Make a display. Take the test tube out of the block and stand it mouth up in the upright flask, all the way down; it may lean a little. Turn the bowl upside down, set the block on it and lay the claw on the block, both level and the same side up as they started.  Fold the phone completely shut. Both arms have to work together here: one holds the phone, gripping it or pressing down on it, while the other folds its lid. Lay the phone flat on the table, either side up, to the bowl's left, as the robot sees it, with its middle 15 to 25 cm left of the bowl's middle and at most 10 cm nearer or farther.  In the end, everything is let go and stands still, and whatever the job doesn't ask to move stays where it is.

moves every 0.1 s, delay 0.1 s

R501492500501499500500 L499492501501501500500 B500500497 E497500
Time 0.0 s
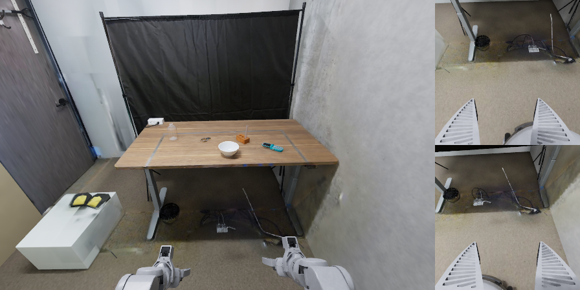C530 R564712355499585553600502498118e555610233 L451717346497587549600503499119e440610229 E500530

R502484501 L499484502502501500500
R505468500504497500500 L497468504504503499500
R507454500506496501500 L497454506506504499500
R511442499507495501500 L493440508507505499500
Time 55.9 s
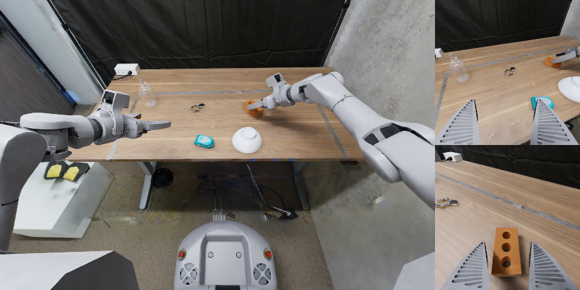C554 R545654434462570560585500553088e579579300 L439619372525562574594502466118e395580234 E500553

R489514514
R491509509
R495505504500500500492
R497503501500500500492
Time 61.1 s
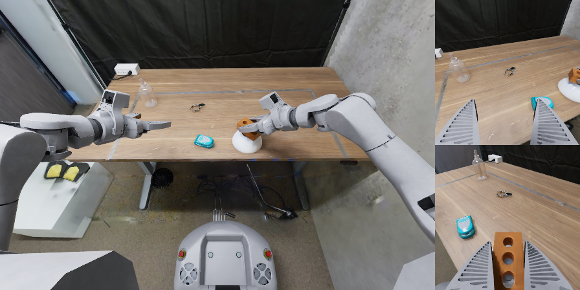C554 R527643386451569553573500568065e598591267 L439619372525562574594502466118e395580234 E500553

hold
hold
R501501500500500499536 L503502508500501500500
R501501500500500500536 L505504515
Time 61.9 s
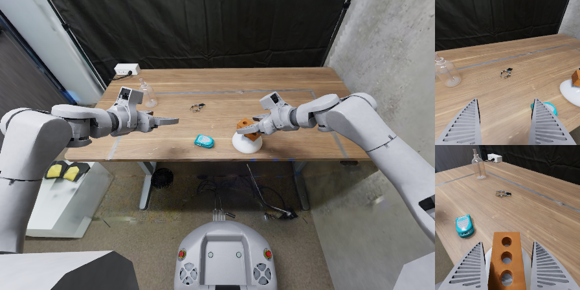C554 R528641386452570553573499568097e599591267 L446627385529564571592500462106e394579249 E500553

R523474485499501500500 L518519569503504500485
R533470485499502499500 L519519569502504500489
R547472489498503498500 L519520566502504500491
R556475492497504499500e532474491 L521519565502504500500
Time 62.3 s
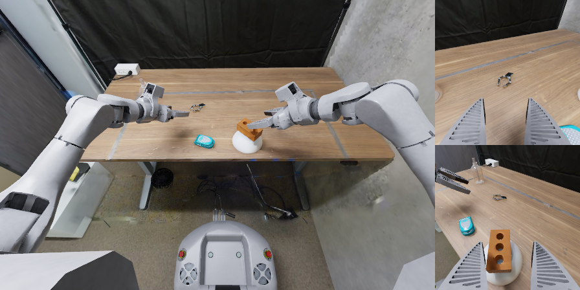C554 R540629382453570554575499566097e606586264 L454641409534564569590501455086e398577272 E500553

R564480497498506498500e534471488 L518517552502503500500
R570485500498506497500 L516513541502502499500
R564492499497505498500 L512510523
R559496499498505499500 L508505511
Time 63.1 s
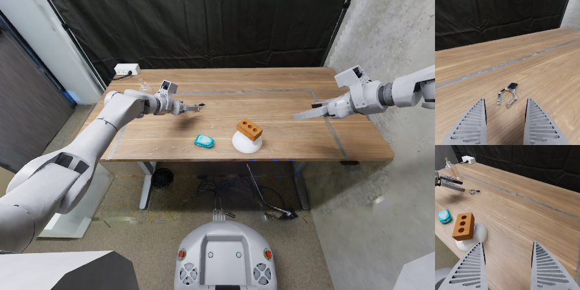C554 R581619381462573556583500555097e622571257 L461651429537563569588501452083e409574292 E500553

hold
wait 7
L502501504
L504502509
L508506517
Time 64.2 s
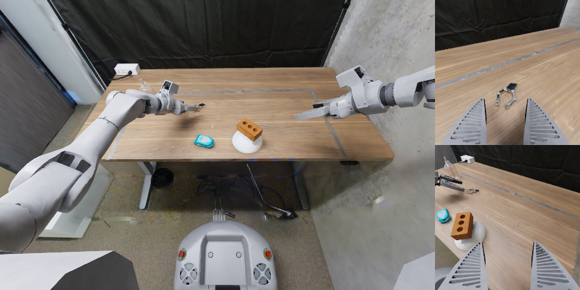C554 R582619381463574557583500555097e622571257 L462652429537563568588501452083e410574292 E500553

L511510522
L513512524
L513513523501499500500
L510511517
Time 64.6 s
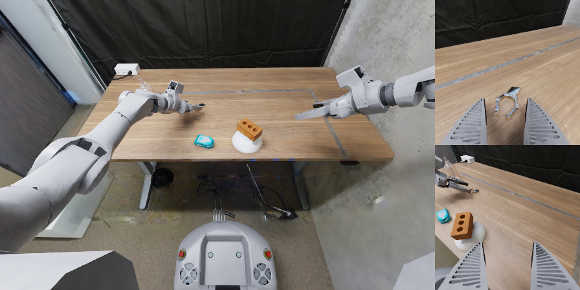C554 R582619381463574557583500555097e622571257 L466658437536563568588502452083e418571301 E500553

L507510510
L503507505500499499494
L502504502500499499494
L501501500500500500488
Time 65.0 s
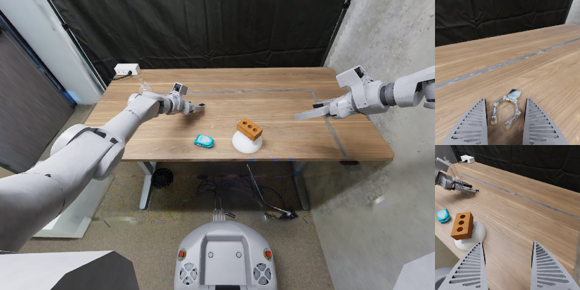C554 R582619381463574557583500555097e622571257 L469662440536563569588502453078e425568307 E500553

L499500500500500500488
L499500500500500500488
L498501500500500500488
L498501500500500500488
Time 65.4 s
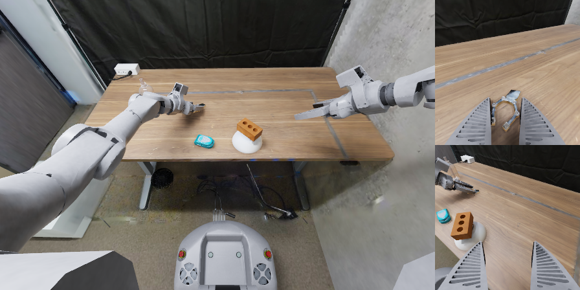C554 R582619381463574557583500555097e622571257 L469662441536562569588501452058e425568307 E500553

L499500500500500500488
L499500500500500500488
L499500500500500500488
L499500500500500500488
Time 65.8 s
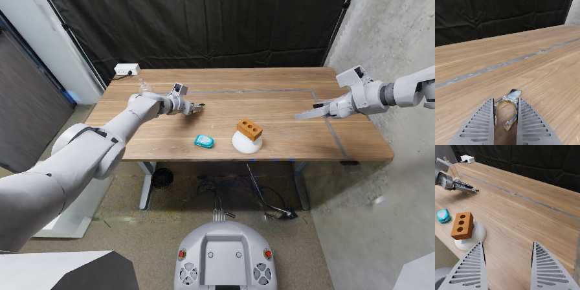C554 R582619381463574557583500555097e622571257 L469662441536562569588501452047e425568307 E500553

L500500500500500500494
L499496499500500500494
L499491497500500500494
L503482490500502500504
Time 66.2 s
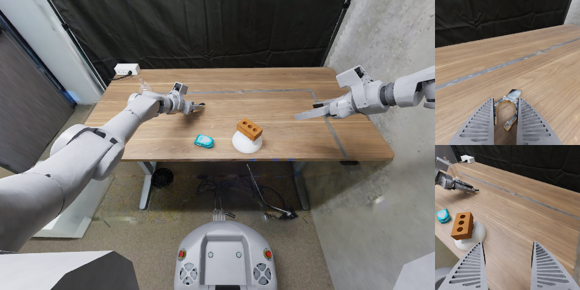C554 R582619381463574557583500555097e622571257 L469660440537562569588502452047e424568306 E500553

L508474484499505500500
L518467475499510500500
L527461468500514499500
L536462462500518500500
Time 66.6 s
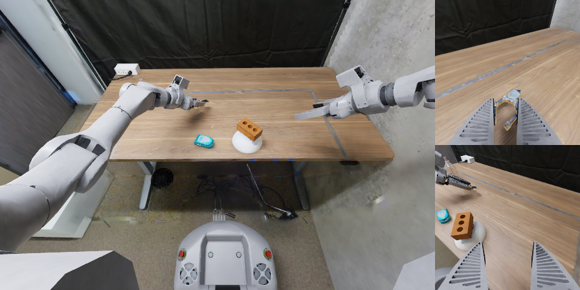C554 R582619381463574557583500555097e622571257 L476648433544563564582502442047e416570301 E500553

L542464459500520500500
L547468458500522500500
L548470458500523500500
L549474458500523500500
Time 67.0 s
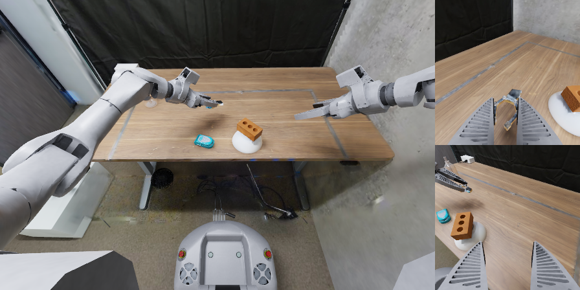C554 R582619381463574557583500555097e622571257 L494635415562563547560501420047e410566299 E500553

L550475459501523500500
L552483458502524500500
L553490457502525499500
L548497461501522499500
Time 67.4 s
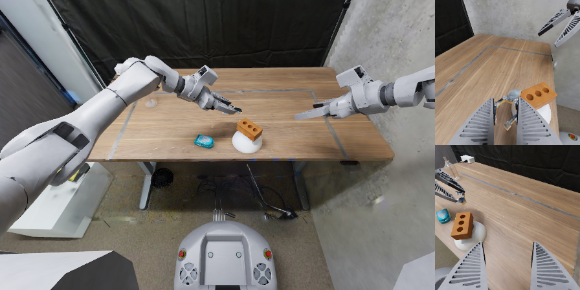C554 R582619381463574557583500555097e622571257 L513629398573563526533501406047e411562303 E500553

L543500467501518499500
L531500477500513499500
L520500486500508500500
L509499495501503500500
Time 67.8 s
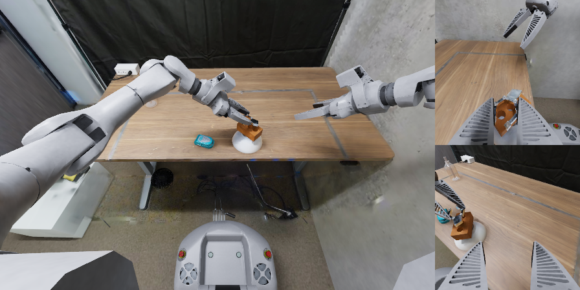C554 R582619381463574557583500555097e622571257 L530630383578563505506501400047e419560309 E500553

L504498499
hold
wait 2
L501502500
L501505500
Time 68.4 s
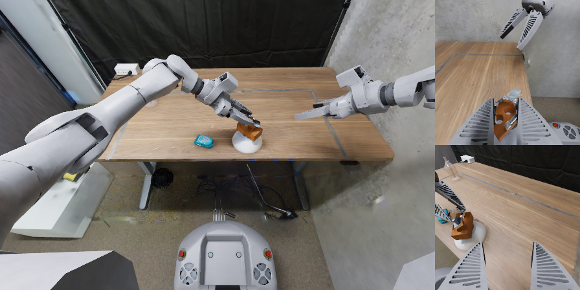C554 R582619381463574557583500555097e622571257 L531630382578563504504502400047e420560310 E500553

L501510500
L501513500
L501513499
L501511499e502497503
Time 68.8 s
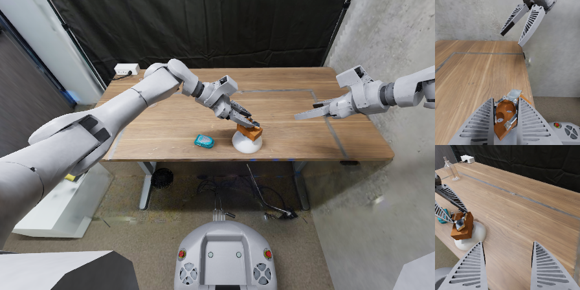C554 R582619381463574557583500555097e622571257 L531633383578563504504502400047e421561310 E500553

L501507499e501495503
L498500503
hold
hold
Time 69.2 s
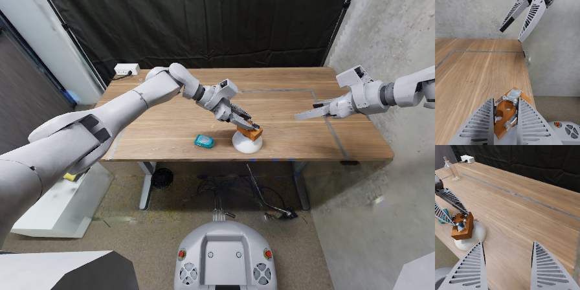C554 R582619381463574557583500555097e622571257 L532636383578563504504502400047e421560310 E500553

hold
hold
hold
hold
L500500500500500500530
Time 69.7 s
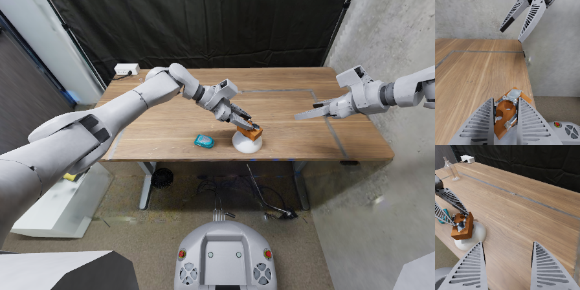C554 R582619381463574557583500555097e622571257 L532636383578563504504502400047e421560310 E500553

L500500500500500500530
L499497500500500500517
L497494500
L491486499
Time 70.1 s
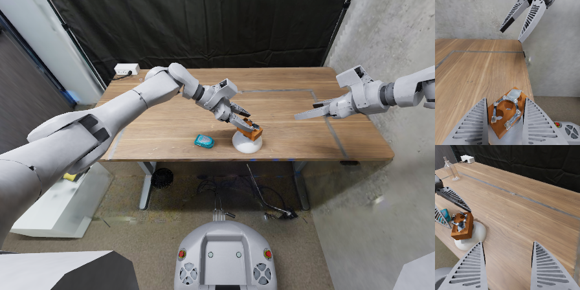C554 R582619381463574557583500555097e622571257 L531636383578563504504502400075e420560310 E500553

L486479499
L472476501500497500500
L461476501500495500500
L444486499499492501500e457489474
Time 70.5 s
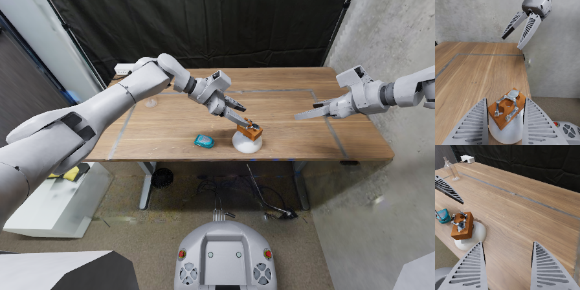C554 R582619381463574557583500555097e622571257 L524626383578562506506502400075e413557306 E500553

L434493497499489501500e454489466
L425497499500487501500
L423501496499487501500
L423503495499487502500
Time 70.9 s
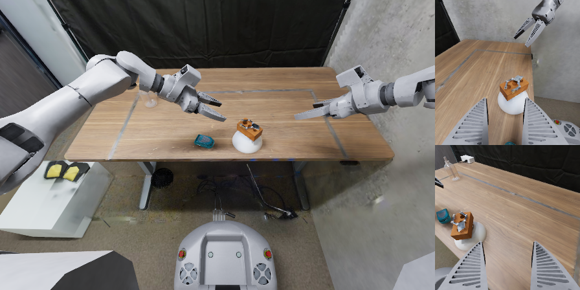C554 R582619381463574557583500555097e622571257 L498620383577561518522502402075e396553293 E500553

L423502495499487502500
L429503494499488501500
L434504494499489501500
L450504494499492502500e489491474
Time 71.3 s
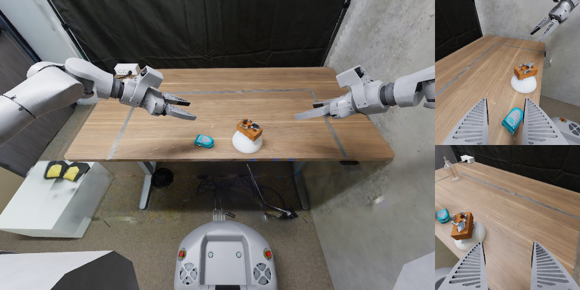C554 R582619381463574557583500555097e622571257 L469618383572561532539502408075e384546278 E500553

L464504496499494502500e494497481
L484510492498497501500
L495507495
hold
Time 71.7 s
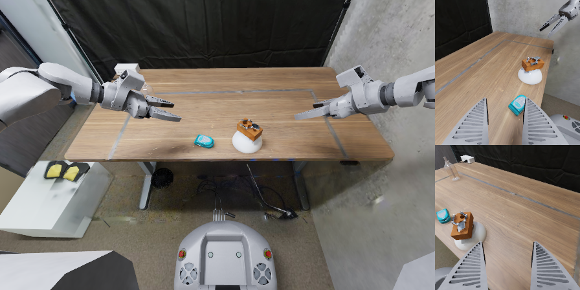C554 R582619381463574557583500555097e622571257 L457619382569563537546502411075e381543270 E500553

hold
hold
hold
hold
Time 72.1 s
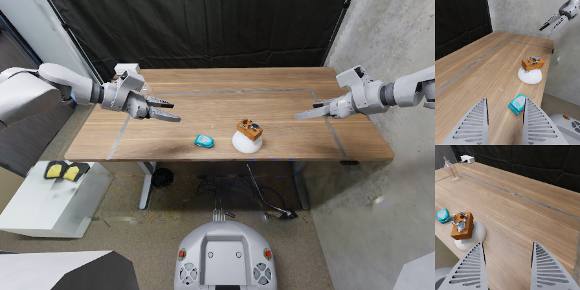C554 R582619381463574557583500555097e622571257 L457619382569563537546502411075e381543270 E500553

hold
hold
hold
hold
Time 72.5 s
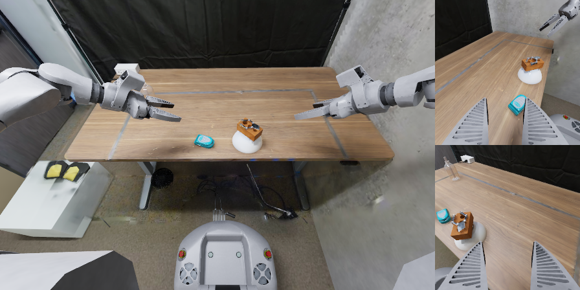C554 R582619381463574557583500555097e622571257 L457619381569563537546502411075e381543270 E500553

hold
hold
hold
hold
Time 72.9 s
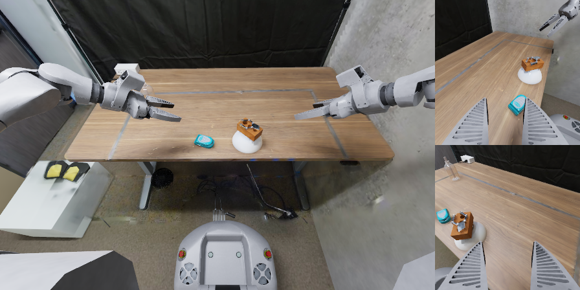C554 R582619381463574557583500555097e622571257 L457619381569563537546502411075e381543270 E500553

done
